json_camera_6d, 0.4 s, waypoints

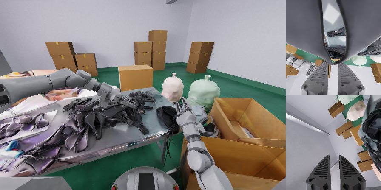R 240 36 663, 1 -70 72, -49 62 61, 36. L -62 66 698, 79 44 44, -28 -38 88, 36. Base. Camera 615, 0 -89 -46
{"right": {"position": [0.240, 0.036, 0.663], "rotation": [0.873, 0.356, 0.333, -0.487, 0.622, 0.613], "gripper": 0.036}, "left": {"position": [-0.062, 0.066, 0.698], "rotation": [-0.551, 0.815, 0.178, -0.277, -0.380, 0.882], "gripper": 0.036}, "base": [0.000, 0.000, 0.000]}

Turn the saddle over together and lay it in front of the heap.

{"right": {"position": [0.289, 0.036, 0.672], "rotation": [0.940, 0.293, 0.177, -0.341, 0.756, 0.558], "gripper": 0.037}, "left": {"position": [-0.075, 0.136, 0.724], "rotation": [-0.565, 0.797, 0.214, -0.237, -0.405, 0.883], "gripper": 0.000}, "base": [0.000, 0.000, 0.000]}
